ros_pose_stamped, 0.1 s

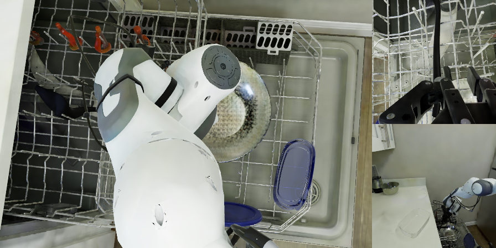R 616 210 -308, -1 51 -86, 98 -17 -11, 28. Camera 443 -8 697, 13 13 -98, 1 -99 -13
pose: {position: {x: 0.6156, y: 0.2103, z: -0.3078}, orientation: {x: -0.747, y: -0.610, z: -0.161, w: 0.208}}
gripper: {position: 0.0278}

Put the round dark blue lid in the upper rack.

pose: {position: {x: 0.6095, y: 0.1878, z: -0.2664}, orientation: {x: -0.747, y: -0.611, z: -0.161, w: 0.207}}
gripper: {position: 0.0394}
